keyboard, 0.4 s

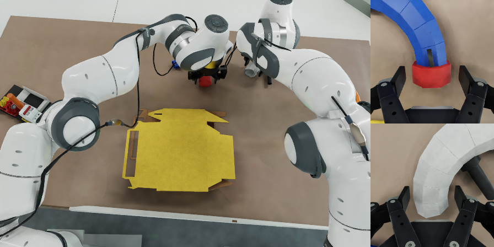R 290 940 691, 0 100 0, 70 0 -72, 70. L 93 940 630, -1 99 10, 100 0 3, 74. Camera 965, 1 90 43, 100 -2 0

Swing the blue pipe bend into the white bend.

L> f1
